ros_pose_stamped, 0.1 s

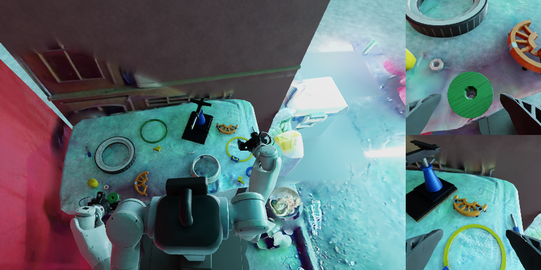R 453 -303 179, 77 22 -60, 26 -97 -2, 82. L 192 416 68, 56 -11 -82, -18 -98 0, 76. Camera -169 -33 1320, 50 -3 -86, -5 -100 0
right_pose: {position: {x: 0.4527, y: -0.3031, z: 0.1787}, orientation: {x: -0.888, y: -0.113, z: -0.441, w: 0.065}}
right_gripper: {position: 0.0824}
left_pose: {position: {x: 0.1923, y: 0.4163, z: 0.0682}, orientation: {x: 0.950, y: -0.088, z: 0.297, w: 0.029}}
left_gripper: {position: 0.0765}

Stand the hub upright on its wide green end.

left_pose: {position: {x: 0.1954, y: 0.4159, z: 0.0661}, orientation: {x: 0.950, y: -0.091, z: 0.299, w: 0.029}}
left_gripper: {position: 0.0758}
